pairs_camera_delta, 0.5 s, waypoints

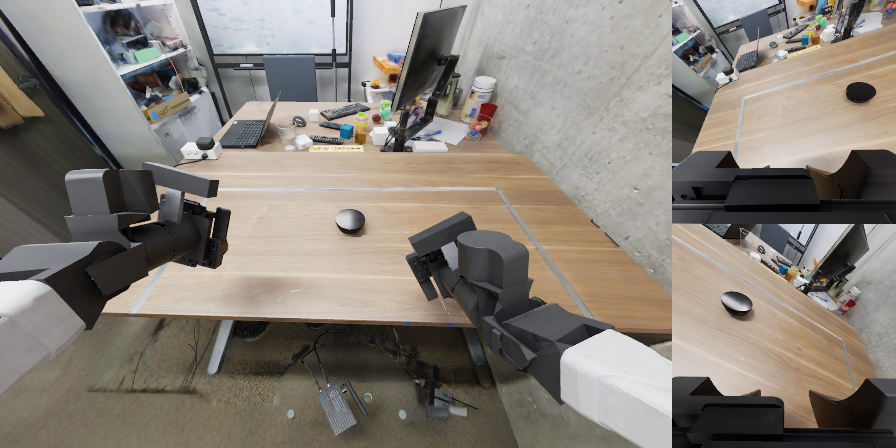R 227 91 484, 4 -30 95, 87 -47 -18, 74. L -244 42 451, 2 -18 98, 97 26 3, 55. Camera 532, -1 -69 -73

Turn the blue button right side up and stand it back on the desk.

R: position x=-53 y=-36 z=+28 rotation rx=-4.6 ry=-22.2 rz=+33.4 | L: position x=+0 y=+0 z=+0 rotation rx=+0.1 ry=+0.0 rz=+0.0 grip=+1
